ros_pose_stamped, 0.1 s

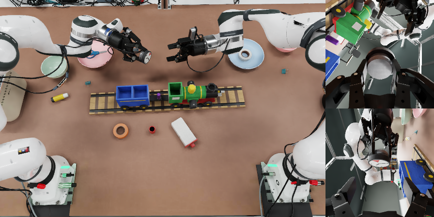R 503 -5 195, -28 96 7, -7 6 -100, 82. L 492 109 201, -55 -83 0, 48 -32 82, 49. Camera -94 16 1035, 36 1 -93, -1 -100 -1
right_pose: {position: {x: 0.5025, y: -0.0049, z: 0.1951}, orientation: {x: -0.676, y: -0.080, z: 0.120, w: 0.723}}
right_gripper: {position: 0.0819}
left_pose: {position: {x: 0.4920, y: 0.1095, z: 0.2010}, orientation: {x: 0.707, y: 0.009, z: -0.399, w: 0.584}}
left_gripper: {position: 0.0489}

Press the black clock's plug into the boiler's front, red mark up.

right_pose: {position: {x: 0.5017, y: -0.0046, z: 0.1942}, orientation: {x: -0.678, y: -0.079, z: 0.121, w: 0.721}}
right_gripper: {position: 0.0821}
left_pose: {position: {x: 0.4925, y: 0.1091, z: 0.1993}, orientation: {x: 0.708, y: 0.011, z: -0.398, w: 0.583}}
left_gripper: {position: 0.0086}
